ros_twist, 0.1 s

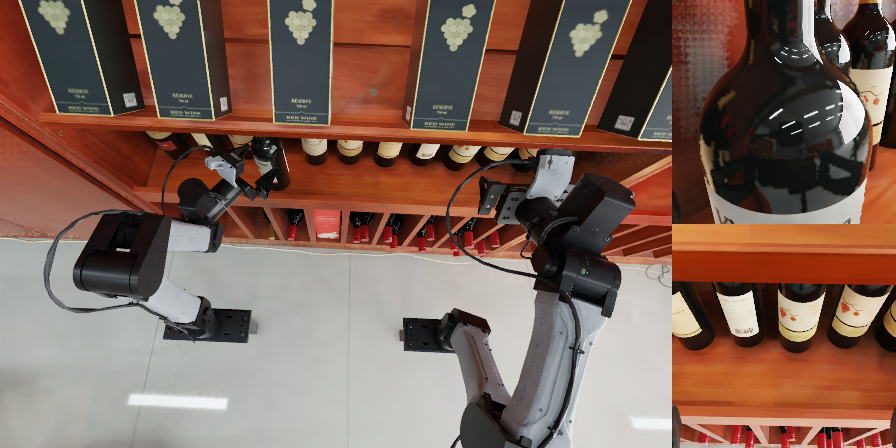R 277 -338 305, 84 3 -55, 3 -100 -1, 98. L 389 186 157, 81 -59 0, -59 -81 1, 97. Camera -10 -14 837, 33 0 -94, 5 -100 1

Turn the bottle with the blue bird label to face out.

right_twist: {linear: {x: 0.000, y: 0.000, z: 0.000}, angular: {x: 0.00, y: 0.00, z: 0.00}}
right_gripper: {position: 0.098}
left_twist: {linear: {x: 0.040, y: -0.014, z: 0.002}, angular: {x: -0.01, y: -0.01, z: -0.14}}
left_gripper: {position: 0.098}
